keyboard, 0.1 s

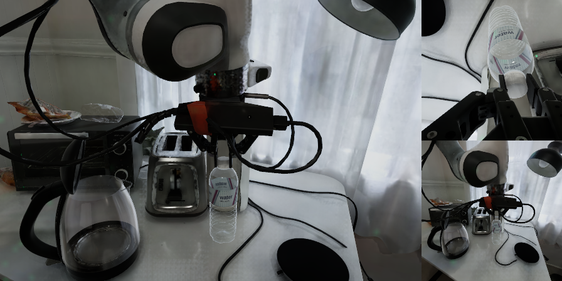R 34 211 479, 8 94 33, -99 3 16, 27. Camera 440, 1 33 94, 100 -4 0

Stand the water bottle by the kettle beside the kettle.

> a8 s5 e4 x13
